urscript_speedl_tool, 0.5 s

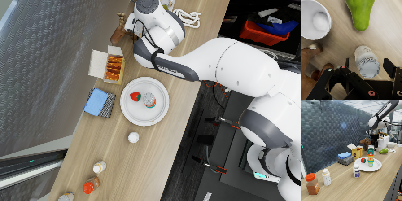R -8 979 368, 3 100 -2, 39 -2 -92, 74. Camera 1040, -1 99 13, 100 1 0

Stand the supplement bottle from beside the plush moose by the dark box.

speedl(in_tool([-0.001, 0.000, 0.014, 0.00, 0.00, 0.00]), a=5)
rq_move(42)
